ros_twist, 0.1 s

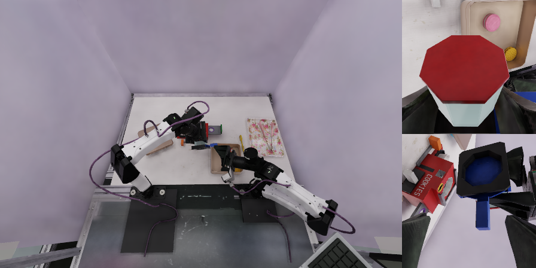R 161 -83 215, 31 88 -37, -1 39 92, 86. L 229 11 214, 33 -37 -87, -4 -93 37, 63. Camera -164 14 945, 51 -1 -86, 0 -100 1

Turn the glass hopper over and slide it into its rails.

right_twist: {linear: {x: 0.065, y: -0.077, z: 0.035}, angular: {x: 0.15, y: 0.58, z: -0.09}}
right_gripper: {position: 0.082}
left_twist: {linear: {x: 0.037, y: 0.021, z: 0.019}, angular: {x: 0.05, y: -0.65, z: 0.02}}
left_gripper: {position: 0.043}
